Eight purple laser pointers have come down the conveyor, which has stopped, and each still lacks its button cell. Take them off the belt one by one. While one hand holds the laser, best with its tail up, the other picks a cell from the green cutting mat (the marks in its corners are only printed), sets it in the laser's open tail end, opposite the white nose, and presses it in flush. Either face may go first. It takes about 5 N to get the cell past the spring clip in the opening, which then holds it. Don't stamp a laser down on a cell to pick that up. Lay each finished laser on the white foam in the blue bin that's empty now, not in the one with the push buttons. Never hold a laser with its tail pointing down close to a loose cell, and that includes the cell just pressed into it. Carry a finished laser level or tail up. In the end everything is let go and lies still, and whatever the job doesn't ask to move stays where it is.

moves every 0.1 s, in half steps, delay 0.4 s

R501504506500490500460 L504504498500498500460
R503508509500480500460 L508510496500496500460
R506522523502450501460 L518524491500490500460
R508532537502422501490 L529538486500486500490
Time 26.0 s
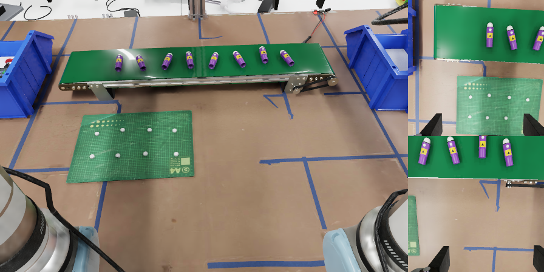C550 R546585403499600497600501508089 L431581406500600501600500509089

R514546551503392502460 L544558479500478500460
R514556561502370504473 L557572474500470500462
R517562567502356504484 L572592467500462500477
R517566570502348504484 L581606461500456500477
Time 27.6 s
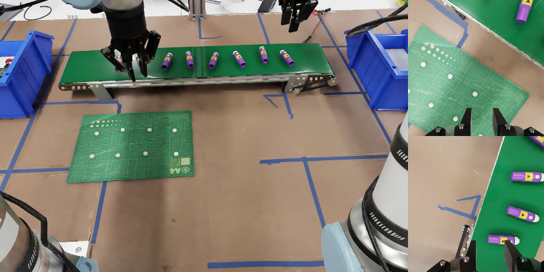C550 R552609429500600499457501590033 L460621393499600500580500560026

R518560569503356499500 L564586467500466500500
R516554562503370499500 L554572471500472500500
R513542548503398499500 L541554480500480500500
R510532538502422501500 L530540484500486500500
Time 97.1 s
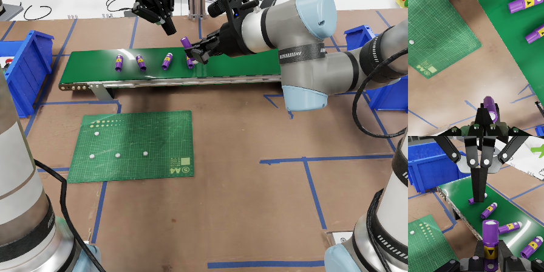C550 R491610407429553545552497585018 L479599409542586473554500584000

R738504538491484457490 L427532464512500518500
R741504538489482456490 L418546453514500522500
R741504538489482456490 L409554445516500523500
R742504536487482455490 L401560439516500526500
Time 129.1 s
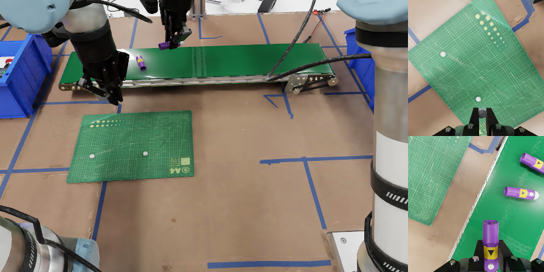C550 R477618424477596514460478589018 L450618376510599493554500584010

R530468426482572611490 L597406635476500464490
R523472438482552590490 L597444596482500470490
R520478450486536570490 L601476562485500475490
R512488465488522545490 L584500529491500484490
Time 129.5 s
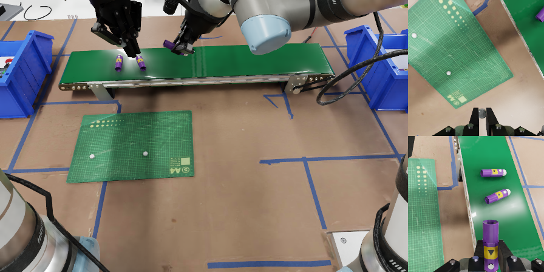C550 R480614415447578533519473594018 L461601395527595482554500584010

R508494478493512527490 L569514509494500491490
R504498488495506514490 L546514500
R502502494498502506490 L528510498
R501502496 L516506499
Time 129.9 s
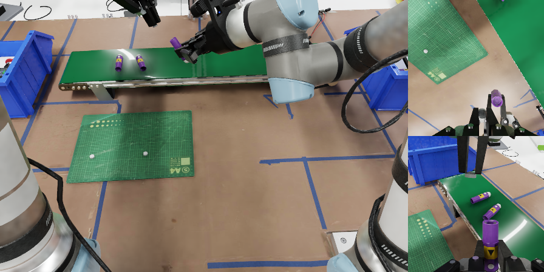C550 R483611408430555545550493586018 L472593408540588475553500585010

R499504497 L508504498
R501504498 L504502498
hold
hold
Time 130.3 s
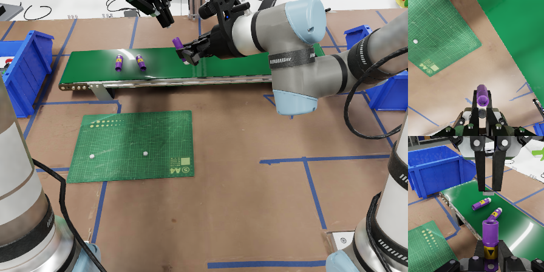C550 R484610406427550546553499585018 L479594409542587473553500585010

hold
hold
hold
L501510498
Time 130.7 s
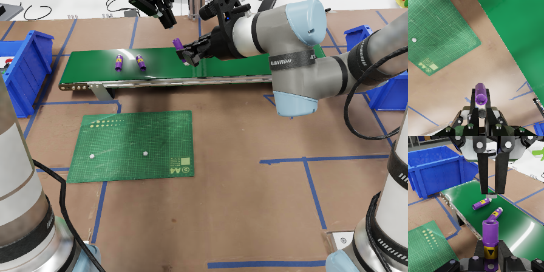C550 R484610406427550546553500585018 L480595409542587473553500585010

L504520498
L506530495
L509538494
L512536494
L512532494
L511526495
L511522495
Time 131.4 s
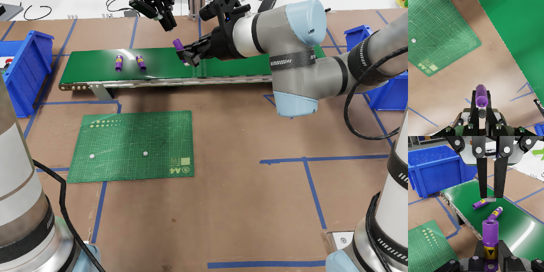C550 R484610406427550546553500585018 L480597408542587473553500585010

L508516496
L507510497
L504506498
L503504499
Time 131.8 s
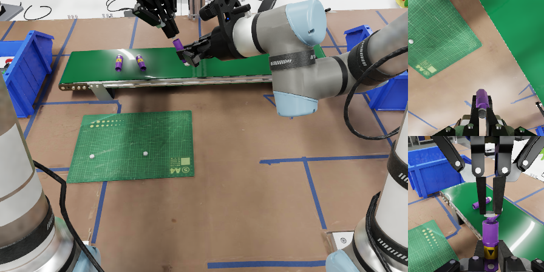C550 R484610406427550546553500585018 L481600407542587473553500585010

hold
hold
hold
hold
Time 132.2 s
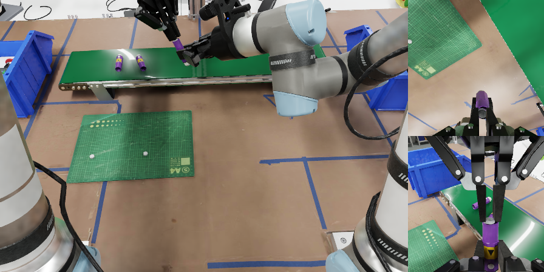C550 R484610406427550546553500585018 L481602407542587473553500585010

L501500498500500500514
L501500498500500500509
L501500498500500500509
L501500498500500500509
L497494501500500500507
L495488504
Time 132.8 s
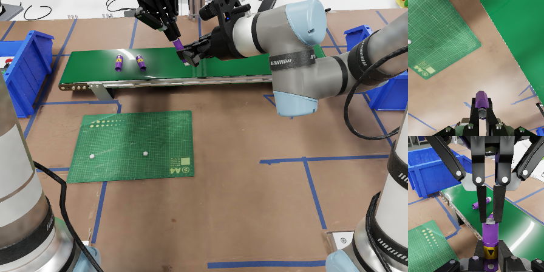C550 R484610406427550546553500585018 L482602407542587473553500585010

L491488506
L487488508
L489490509500500500481
L489494509500500500481
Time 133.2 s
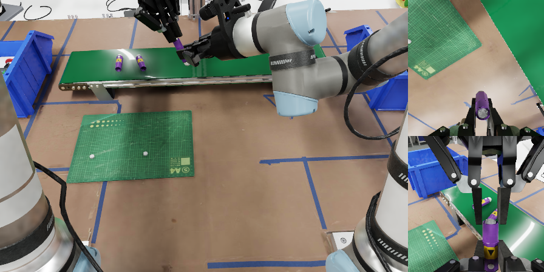C550 R484610406427550546553500585018 L482602407542587473553500585019

L494498505500500500481
L497502505
L501504503501500498490
L502508501
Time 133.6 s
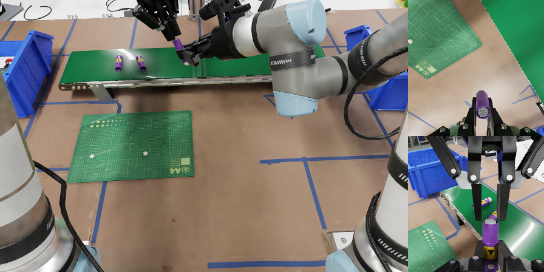C550 R484610406427550546553500585018 L481601407542587473553500585019

L503510499
L504510498
L503508499
L502504501
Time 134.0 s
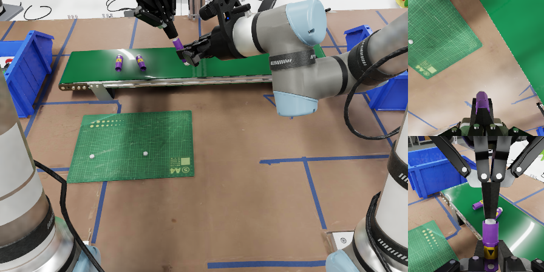C550 R484610406427550546553500585018 L481601407542586473554501584000

hold
R498496499
R498496499
R498496499
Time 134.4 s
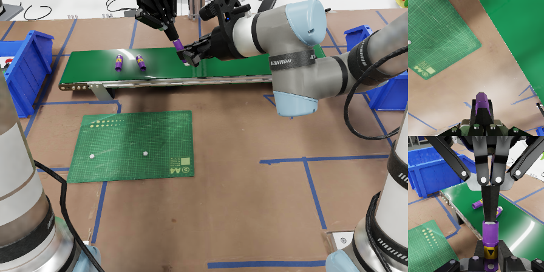C550 R484611406427550546553500585018 L481603407543586473554500584000

R498496499
R498496499
R498496499
R498496499
R498496499
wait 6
L496492502
L491482506
R512498504499500497490 L488478506
R527500507499500494490 L486478510
R568504518497498486490 L478474514
R607508528495496479490 L473470518
R654510538493492471490 L467470516502500504500
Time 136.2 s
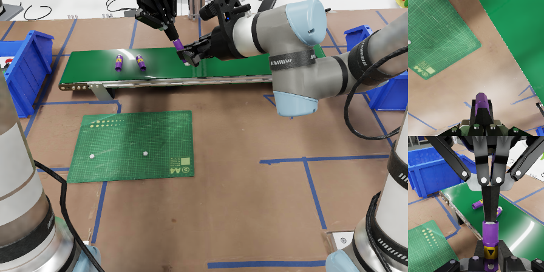C550 R484610406427550546553500585018 L481602407543586473554500584000

R688510545493490464490 L465472512
R713510550491488460490 L467484499504500508500
R728510553491486457490 L470494487506500509500
R734508555489484456490 L473508469509500511500
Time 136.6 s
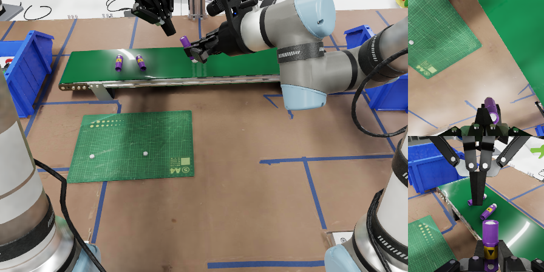C550 R490609408429553546552497585018 L479599408543586473554500584000

R739508555489484456490 L476524454511500515500
R740508554489484456490 L476538437514500519500
R741506552487482455490 L476548422516500523500
R741506552486482457490 L473558409517500524500
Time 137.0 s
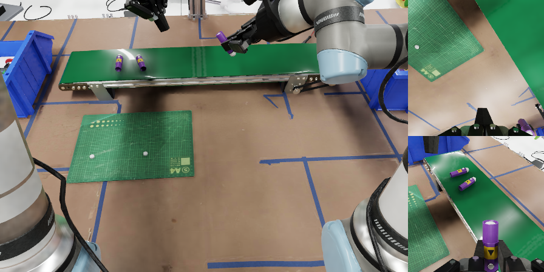C550 R514610415436565541547491588018 L476598409540588474554501584000

R744506552486480457490 L472564400518500527500
R744506552485480458490 L472568393520500528500
R744508552484480457490 L471570390520500531500
R743508553482480459490 L471572390520500531500
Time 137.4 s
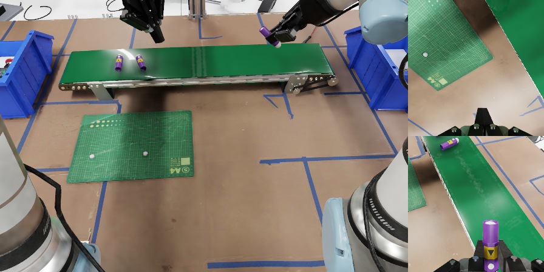C550 R543611422447578534539486591018 L473602401534591478554501584000

R743508553482478459490 L470574392521500529500
R743508553481478460490 L471580397520500528500
R743508553481478460490 L473586401518500527500
R743508553480478462490 L475594412517500524500
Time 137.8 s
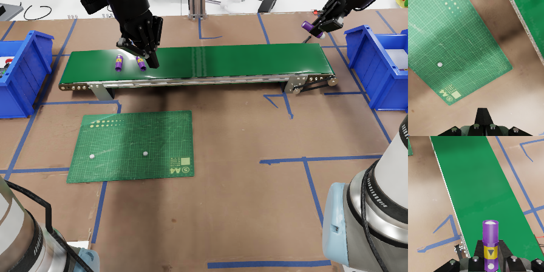C550 R572611429460588527529484595018 L470611389523596485554501584000

R743508553478478461490 L478600419516500523500
R741512552478478461490 L481602436514500519500
R739516551477478462490 L483602447511500515500
R715546544479480466490 L487594462508500510500
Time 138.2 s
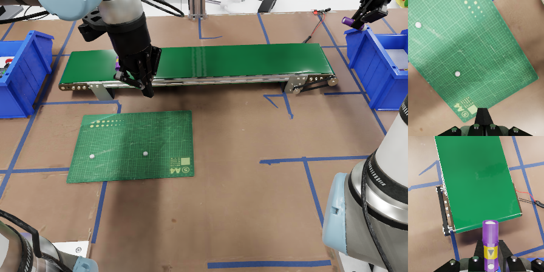C550 R600611437474595518517487598018 L466621376511599492554501584000

R691574540480482472490 L490588472507500507500
R643624528485486480490 L494576484504500505500
R604664518489490485490 L497564491
R565682511491494492490 L498548496
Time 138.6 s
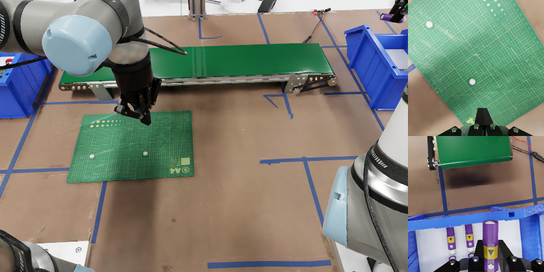C550 R629611444489599508507492599018 L464633367503600498554500584000

R537690503495496494490 L498534499
R519666496 L498522499
R509642494 L499512502
R505608493 L499506502
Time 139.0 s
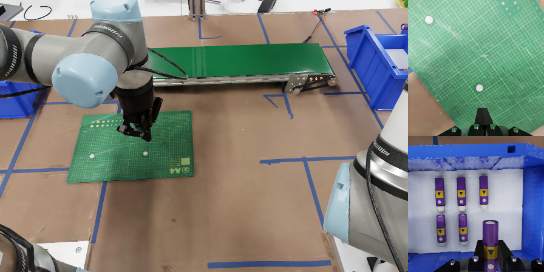C550 R648623448499600502500498600018 L463643365500600500554500584000

R503584492
R501558491
R500538493
R500524493497502501515 L499498502500500500526
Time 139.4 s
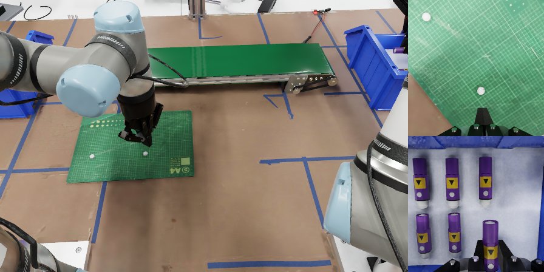C550 R651643449501600501498499600018 L463646364500600500554500584000

R500516493497502501515 L499498502500500500526
R500512493497502501515 L499498502500500500526
R500510493497500501515 L499498502500500500526
R502510494497500501509 L499498502500500500516
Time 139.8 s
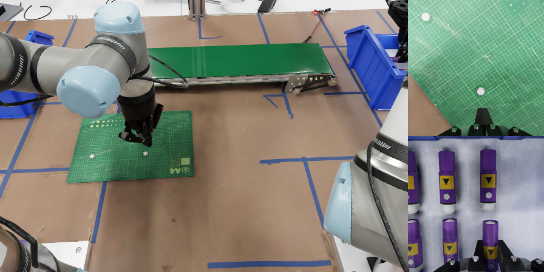C550 R651650449501600501498499600018 L463646364500600500554500584000

R501506496
R501504496
hold
hold
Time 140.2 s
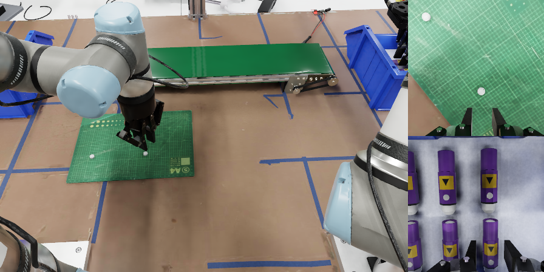C550 R651651449501600501499499600033 L463646364500600499554500584026

hold
hold
hold
R499484502
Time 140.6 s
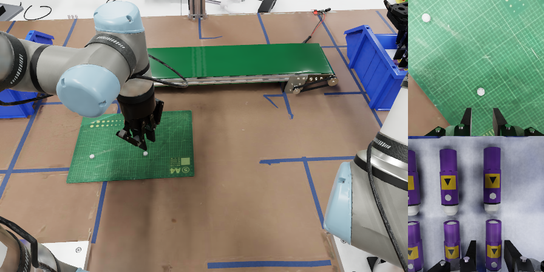C550 R651652448501600500499500600033 L463646364500600500554500584026

R499470502
R499430502
R501390503
R496346502
R489312502502498501500
R461314500502490501500
R434324501500482500500
R385366498500468500500
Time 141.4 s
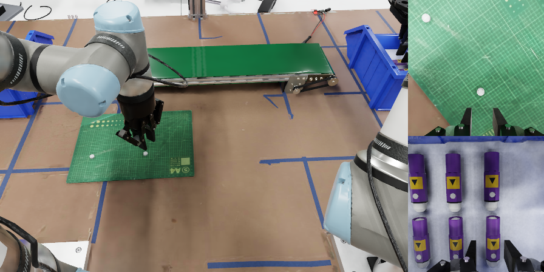C550 R651645448500600500499501600033 L463646365500600500554500584026

R344404497500456500500
R310444497500448500500
R286472496500442500500
R272492493500438500500
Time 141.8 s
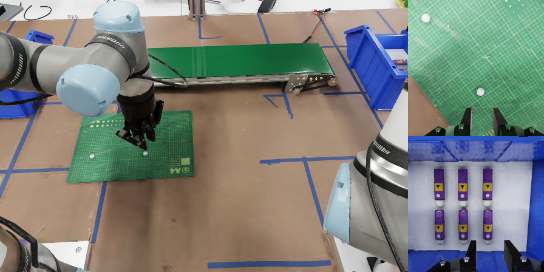C550 R648624448500600500495500600033 L463646365500600500554500584026

R264502493500436500500
R263508492501434498500
R262510493503434499500
R262512493503434499500
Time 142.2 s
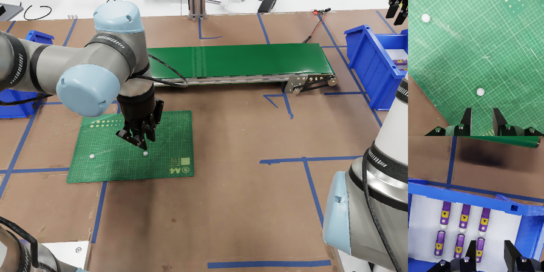C550 R627616448500600499475501597033 L463646365500600500554500584026

R262512493502434501500
R260512492500434500500
R260512492500434500500
R260514492500434500500
